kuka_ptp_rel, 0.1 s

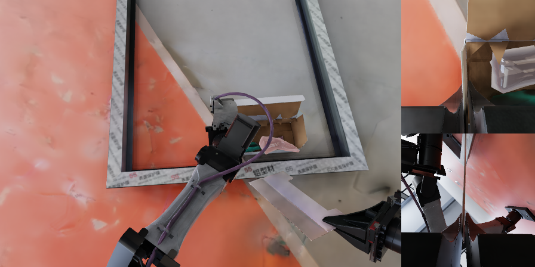R joints -34 85 74 -76 -53 33, 272 -236 241, 48 64 -59, -69 -14 -71, 2. L joints -34 134 109 -27 -24 -30, 502 -41 53, 68 3 -73, 7 -100 2, 2. Camera 222 16 810, 38 0 -93, 0 -100 0

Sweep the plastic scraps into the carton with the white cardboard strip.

R: PTP_REL {A1 2.47, A2 2.45, A3 1.30, A4 0.35, A5 -1.24, A6 1.88}
R: GRIP(0.0)
L: PTP_REL {A1 1.46, A2 -0.70, A3 -1.16, A4 -0.09, A5 0.96, A6 0.92}
L: GRIP(0.5)
